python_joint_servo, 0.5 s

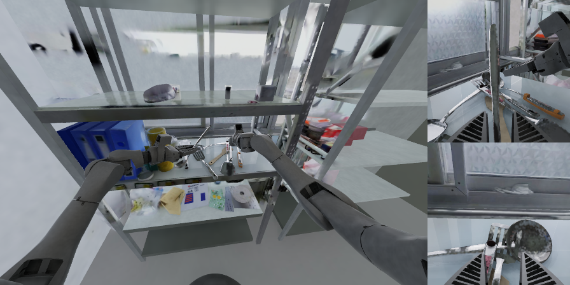R joints -10 -23 -33 -94 58 -49 -44, 818 -128 123, 89 2 -45, 5 -100 7, 39. L joints 47 35 -8 -117 -29 40 -43, 630 131 167, 66 -71 -24, -73 -68 1, 27. Base. Camera 51 22 541, 87 -1 -50, 0 -100 1
right.servo_j([-0.181, -0.402, -0.574, -1.648, 1.019, -0.854, -0.769])
right.gripper.move(0.039)
left.servo_j([0.821, 0.604, -0.137, -2.043, -0.503, 0.701, -0.746])
left.gripper.move(0.027)
base.move(0.000, 0.000, 0.000)

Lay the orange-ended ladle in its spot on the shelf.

right.servo_j([-0.248, -0.316, -0.437, -1.563, 0.935, -0.922, -0.778])
right.gripper.move(0.040)
left.gripper.move(0.000)
base.move(0.000, 0.000, 0.001)
